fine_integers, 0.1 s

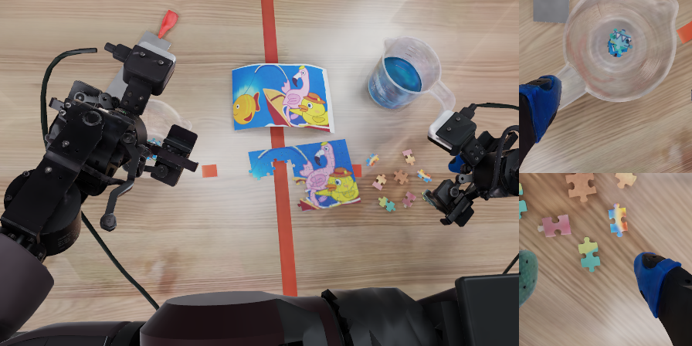R 253 -214 56, 22 20 -95, 71 -70 2, 55. L 289 206 151, 42 -20 -89, -44 -90 0, 74. Camera 2 199 853, 31 -18 -93, -6 -98 17
25338,-21424,5600,-27717,-11699,-4356,5505,28859,20556,15089,28736,-6621,7088,7417

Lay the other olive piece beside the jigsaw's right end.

26776,-20296,8543,-28195,-9659,-5677,7485,28859,20561,15073,28723,-6646,7066,7464
